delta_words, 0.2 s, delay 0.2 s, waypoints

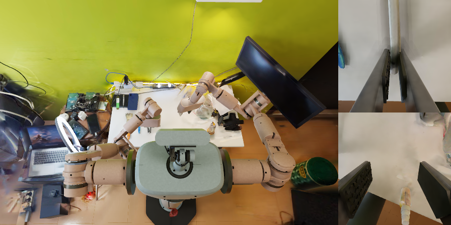R 119 1124 605, -18 98 9, 92 14 37, 55. L -115 1272 542, -4 99 -12, 100 3 -2, 9. Camera 1291, 2 88 47, 100 -2 0

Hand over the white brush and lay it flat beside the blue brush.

R right 18 tipaway 3 ccw 18 tipleft 2 open 1 L left 5 down 3 away 2 cw 1 tipleft 1 close 9
